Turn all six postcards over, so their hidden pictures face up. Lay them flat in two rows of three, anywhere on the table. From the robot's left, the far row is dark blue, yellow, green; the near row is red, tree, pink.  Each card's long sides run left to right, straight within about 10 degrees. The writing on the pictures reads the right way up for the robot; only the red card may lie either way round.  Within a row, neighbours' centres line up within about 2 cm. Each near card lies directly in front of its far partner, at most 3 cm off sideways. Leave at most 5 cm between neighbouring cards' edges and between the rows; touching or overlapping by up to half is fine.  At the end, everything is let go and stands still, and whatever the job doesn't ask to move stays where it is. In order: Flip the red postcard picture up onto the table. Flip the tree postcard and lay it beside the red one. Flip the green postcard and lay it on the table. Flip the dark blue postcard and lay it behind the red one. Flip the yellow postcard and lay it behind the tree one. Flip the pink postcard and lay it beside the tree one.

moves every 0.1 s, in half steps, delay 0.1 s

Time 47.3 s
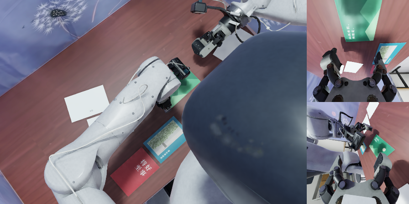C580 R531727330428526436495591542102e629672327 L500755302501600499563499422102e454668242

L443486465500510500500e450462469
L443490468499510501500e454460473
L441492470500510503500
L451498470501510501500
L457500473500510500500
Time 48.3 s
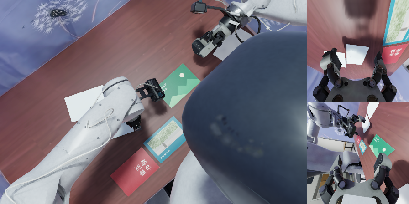C580 R531727330428526436495591542102e629672327 L478753288501600499547499412102e438658228

L481506488500510500500
L487504491
L490504494500504500500
L490506494500508500500
L488506495
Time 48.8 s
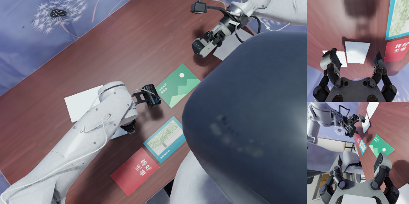C580 R531727330428526436495591542102e629672327 L475755286501600499540499408102e437657226

L490506496500506500500
L490508496500508500500
L490510496500508500500
L493512496500506500500
L494508498
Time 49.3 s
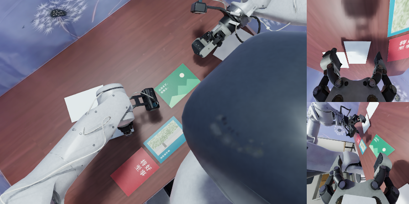C580 R531727330428526436495591542102e629672327 L473756286501600499533499406102e436657225

L497504497
hold
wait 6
L501520501501502501500
L503540503
L507542498
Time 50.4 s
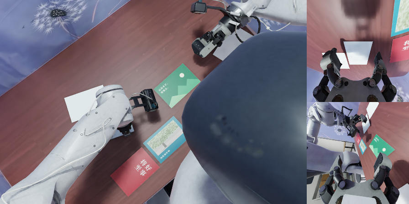C580 R531727330428526436495591542102e629672327 L472758286501600500532500405102e436658225

L506532500
L501520501
L501512501
L503506500499502501475
L504502501500502500475
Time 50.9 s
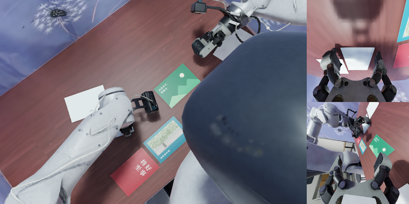C580 R531727330428526436495591542102e629672327 L473765286501600500532499405098e439662227

L503500500500500500484
L504502496499500499493
L504502496499500499493
L504502496499500499493
R496500496 L504502496
R490498494497500500500 L504502496
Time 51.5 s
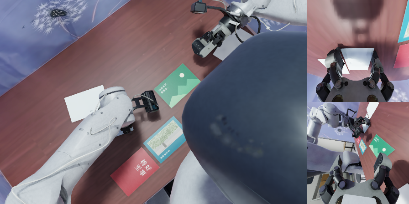C580 R530727330428526436495591542102e629672327 L473765286500600500531500405084e439662227

R481496488493500502500 L504496496
R474494485492500501500 L504490496
R471496482493502499500 L503478500507504498490
R471492482493500502500 L500466506515508498504
R471494482492500501500e487522494 L503460508524514494500
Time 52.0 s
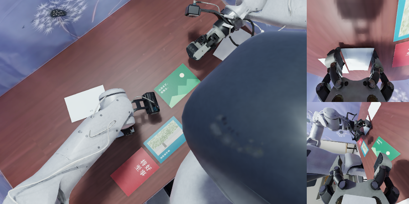C580 R525727327427523435496593537102e627674327 L474763285502600502529502404084e437660224

R469494483492500501500 L506460508531518492500
R471494482492500501500 L507460507534518492500e476494428
R471494482492500501500 L509462505532516491500e479496428
R469492483493502502500 L514464505532516488500
R468492482492502501500 L514464505533518489500
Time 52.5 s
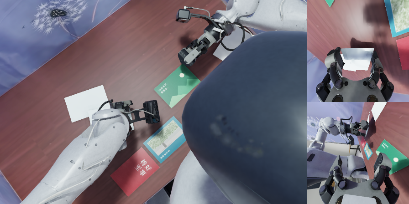C580 R518726323427518434497595530102e623679326 L476753288511595529515527405084e431657209

R469494481492500501500 L514466502532518491500
R469494481492500501500 L516470500531518492500
R469494483492500501500 L517470505532518491500
R469494483492500501500 L519470503532518491500
R469494483493502499500 L519470503531518492500
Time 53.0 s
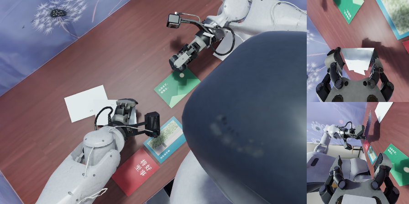C580 R511725319427514434497597523102e619683326 L480744290526581553503554416084e429654196

R469494483493502499500 L520470504531518492500
R471492482493500502500 L520472504532518491500
R471492482493500502500 L520474504532518491500
R471494482492500501500 L517476505531516492500
R469494483492500501500 L519474506531518492500
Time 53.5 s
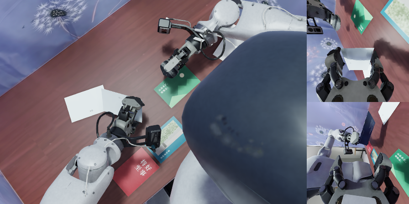C580 R504723315426510433498599517102e615686325 L486736292543559568495577436084e429654189

R472494486492502501500 L519474506529518491500
R475494486492502501500 L517476507531518492500e507522493
R479496487493500499500 L520476507532518491500e510526498
R481496488493500499500 L520474507531516490500
R488496495e491512492 L512486505518510495500
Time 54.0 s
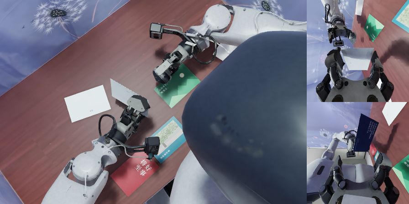C580 R498722311426505433499600510102e611689324 L492729293559534573494592462084e431658188

R491498495494500500500e492512491 L510488506515508498500
R490498496 L513480506520510496500
R491498495496502499500 L513482506518510495500
R494498498 L507488507514508496500
R496498496496500502500 L507488507517508496500
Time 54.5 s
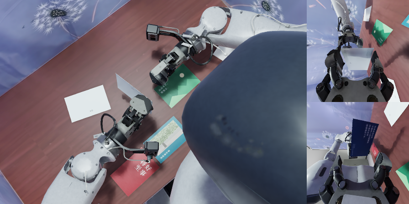C580 R495722310425503434499600506102e609691323 L495725294566520572495597478084e432661190

R493498496494500500500 L509486505520512496500
R491498495494500500500 L509488505520512496500
R496500496 L503492505514506496500
R496500496497500500500 L503496503514508496500
R494498498496500499500 L506492502520510496500
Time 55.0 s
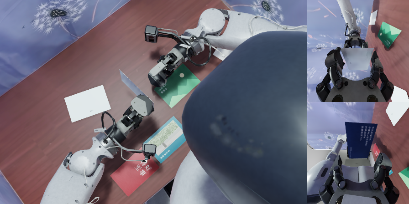C580 R494722309425501434499600502102e608692322 L496722294573507568498600493084e433665194

R497498497 L502496507513506498500
L502498504
L500496503e504506493
L500494503e504506493
hold
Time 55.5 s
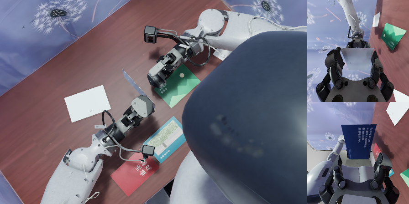C580 R494722309425500434500600501102e608692322 L497722294575501566499600500084e434667196

hold
hold
hold
hold
hold
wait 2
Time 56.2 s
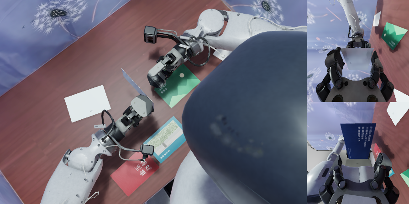C580 R494722309425500434500600500102e607692322 L497721295575501566499600500084e434668195

R491498492
R479496484
R475496477
R475496477497500500500
R475498477
R473498476 Le505510488
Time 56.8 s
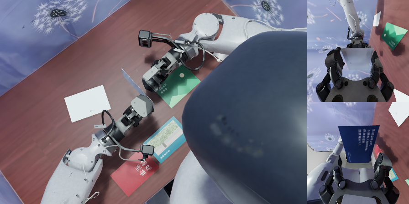C580 R490721306425500434500600500102e606693321 L497721295575501566499600500084e434668195

R478498480 Le506510487
R485498487
R493500493500500500490
R496500496500500500490
R497500497500500500479
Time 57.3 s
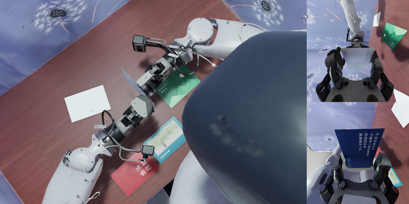C580 R485721302425500434500600499096e603695320 L497721295575501566499600500084e435669194

R499500499500500500484
R499500499500500500490
R499500499500500500490 Le506510490
R499500499500500500490 L501502499500500500519e505510488
L500502500499500499519
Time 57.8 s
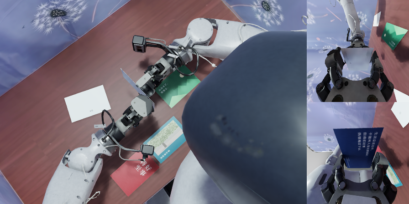C580 R485721302425500434500600499088e603695320 L497721295575501566499600500086e435670193

R501502501 L493500493500500500514
R506506502 L485500490
R498514490508496499490 L466502475499498501500
R491522476514490499490 L451504465497496500500
R484520470523484499490 L442504462496492502500e501490450
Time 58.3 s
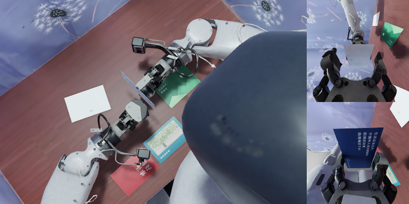C580 R485723300427503432501600503088e601695321 L492721291575501566499600499102e435668190

R481520470530478500490 L444506464495492503500e505492449
R480516471533476499490 L444506464496490502500
R478518473533476499490 L444506464496490502500
R481518473533476499490 L444506464497492503500
R481518473531478498490 L443506465497492503500
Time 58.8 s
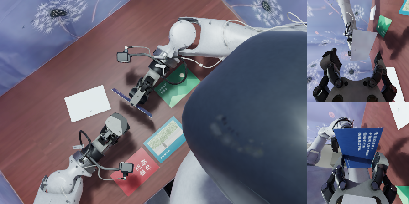C580 R481728293440521423499596528088e593694324 L480723283570505571497600496102e435665180

R480518471531476498490e452496503 L443508465495490503500
R480518471533476499490e448494502 L441508464495490503500
R477514472533478499490 L442508462496490502500e511494464
R480518471533476499490 L441510464496490504500e512496465
R480518471533474499490 L441510464495490503500
